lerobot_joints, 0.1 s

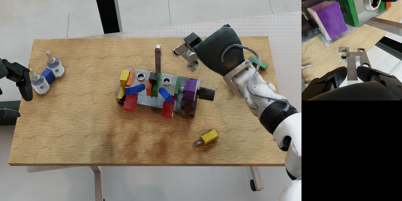R joints -68 -43 76 34 -24 0 -35, 441 -84 185, 50 30 -82, 43 74 53, 14, tips -25 68 122, -23 89 120, -53 37 50. L joints -57 91 -56 22 -34 -14 -40, 281 262 249, -34 -59 -74, 92 -36 -13, 29, tips 19 61 119, 21 98 117, 49 35 46. Camera 1 3 803, 46 3 -89, 1 -100 -3
{"right_j1.pos": -68.2, "right_j2.pos": -43.2, "right_j3.pos": 75.9, "right_j4.pos": 33.7, "right_j5.pos": -24.4, "right_j6.pos": 0.3, "right_j7.pos": -34.9, "right_grip.pos": 15, "right_thumb_x.pos": -24.8, "right_thumb_y.pos": 68.0, "right_thumb_z.pos": 121.9, "right_index_x.pos": -22.7, "right_index_y.pos": 89.5, "right_index_z.pos": 119.5, "right_middle_x.pos": -52.5, "right_middle_y.pos": 37.0, "right_middle_z.pos": 50.3, "left_j1.pos": -56.6, "left_j2.pos": 91.4, "left_j3.pos": -56.0, "left_j4.pos": 21.8, "left_j5.pos": -33.8, "left_j6.pos": -14.0, "left_j7.pos": -39.7, "left_grip.pos": 31, "left_thumb_x.pos": 18.7, "left_thumb_y.pos": 61.5, "left_thumb_z.pos": 119.5, "left_index_x.pos": 20.9, "left_index_y.pos": 98.2, "left_index_z.pos": 116.7, "left_middle_x.pos": 49.1, "left_middle_y.pos": 34.7, "left_middle_z.pos": 46.5}

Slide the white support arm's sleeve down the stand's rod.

{"right_j1.pos": -72.6, "right_j2.pos": -48.2, "right_j3.pos": 74.6, "right_j4.pos": 25.1, "right_j5.pos": -22.5, "right_j6.pos": 1.2, "right_j7.pos": -25.9, "right_grip.pos": 0, "right_thumb_x.pos": -24.8, "right_thumb_y.pos": 68.0, "right_thumb_z.pos": 121.9, "right_index_x.pos": -22.7, "right_index_y.pos": 89.5, "right_index_z.pos": 119.5, "right_middle_x.pos": -52.5, "right_middle_y.pos": 37.0, "right_middle_z.pos": 50.2, "left_j1.pos": -56.6, "left_j2.pos": 91.4, "left_j3.pos": -56.0, "left_j4.pos": 21.8, "left_j5.pos": -33.8, "left_j6.pos": -14.0, "left_j7.pos": -39.7, "left_grip.pos": 37, "left_thumb_x.pos": 18.4, "left_thumb_y.pos": 62.3, "left_thumb_z.pos": 119.3, "left_index_x.pos": 20.8, "left_index_y.pos": 97.9, "left_index_z.pos": 116.6, "left_middle_x.pos": 49.1, "left_middle_y.pos": 34.7, "left_middle_z.pos": 46.4}
